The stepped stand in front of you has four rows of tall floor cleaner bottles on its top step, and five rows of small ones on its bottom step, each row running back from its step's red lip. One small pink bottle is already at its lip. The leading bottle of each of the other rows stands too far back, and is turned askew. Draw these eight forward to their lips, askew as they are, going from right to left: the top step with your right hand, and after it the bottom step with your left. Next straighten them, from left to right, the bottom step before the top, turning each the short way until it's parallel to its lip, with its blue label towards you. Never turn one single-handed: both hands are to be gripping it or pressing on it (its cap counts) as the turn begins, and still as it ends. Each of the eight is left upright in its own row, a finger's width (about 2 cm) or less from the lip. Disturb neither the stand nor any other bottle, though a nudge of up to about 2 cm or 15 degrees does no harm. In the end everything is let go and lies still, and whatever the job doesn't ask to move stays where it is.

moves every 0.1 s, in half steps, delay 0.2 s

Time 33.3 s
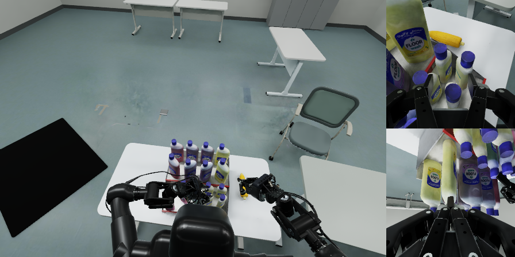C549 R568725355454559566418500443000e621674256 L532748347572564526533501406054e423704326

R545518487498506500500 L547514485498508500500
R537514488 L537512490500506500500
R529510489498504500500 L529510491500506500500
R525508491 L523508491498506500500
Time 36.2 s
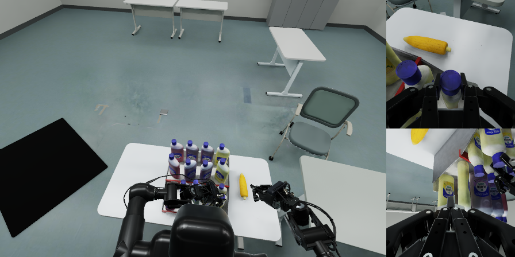C549 R585731350458562567415500447000e621678247 L552762344574564518523500403031e442710329

L498502500498500500480
L498494500
L500488498
L499486494
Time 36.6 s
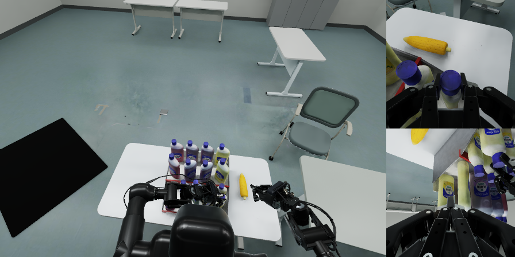C549 R585731350458562567415500447000e621678247 L552762345574564518523500403031e442710329

L499486492
L496490482
L495494474
L498496480
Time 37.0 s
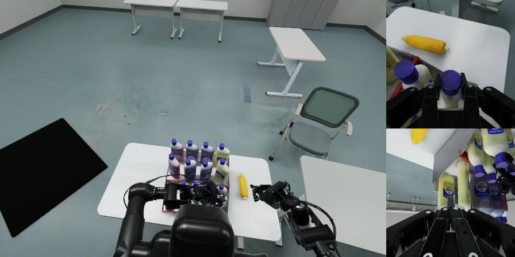C549 R585731350458562567415500447000e621678247 L552761342574565517523500403031e442710330

L496496484e496494502
L497496486e496492502
L498494486
L499492490
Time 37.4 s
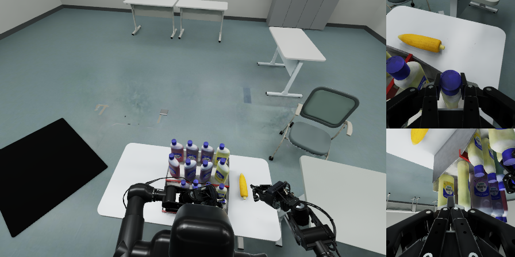C549 R585731350458562567415500447000e621678247 L551761338574565517523499403031e441710329

L499498492
L499504492
L500506496
L502506498
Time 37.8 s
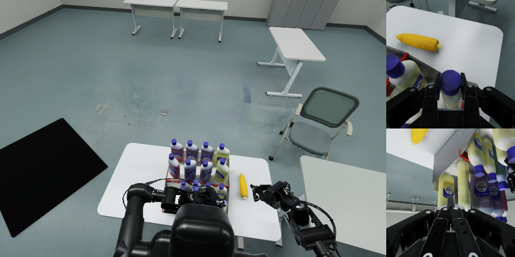C549 R585731350458562567415500447000e621678247 L551761336574565517523500403031e441710329

hold
hold
hold
hold
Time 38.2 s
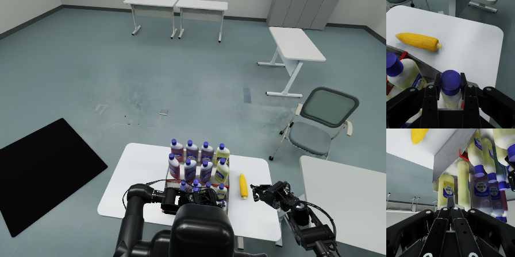C549 R585731350458562567415500447000e621678247 L551762335574565518523500403031e441711329

L500500500500500500524
L500498500500500500524
L488484499500500504519
L475468497499502506500
L455450509499504510500
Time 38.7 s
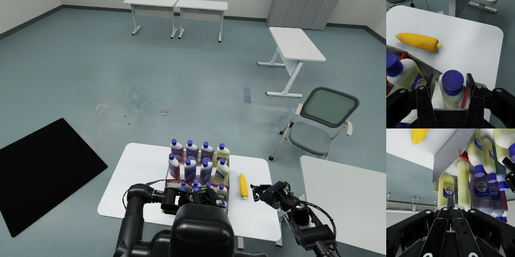C549 R585731350458562567415500447000e621678247 L550762335574565517523500403052e440710329

L440446519500504516500
L438462537502504516500
L446480540502504516500
L454492541502502514500e482442498
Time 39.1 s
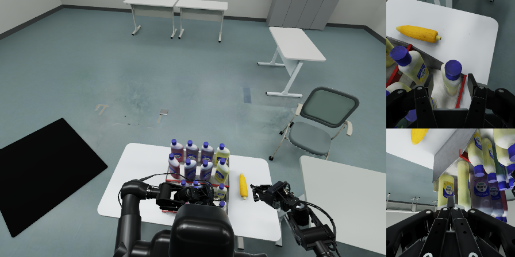C549 R585731350458562567415500447000e621678247 L541754335568572512519498402054e435702330

L467492532501502510500e490446499
L473494529503500508500
L478498522501500506500
L480504518501500506500
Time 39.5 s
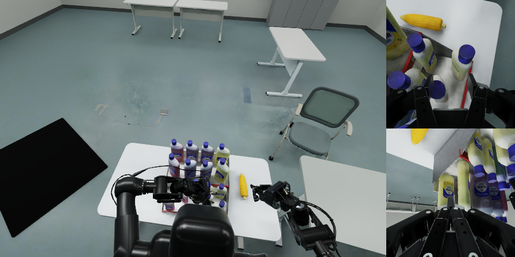C549 R585731350458562567415500447000e621678247 L533753340562578510516499401054e432693330

L484502518501500506500e500472498
L485502514e502468498
L490496515502500504500
L487498513
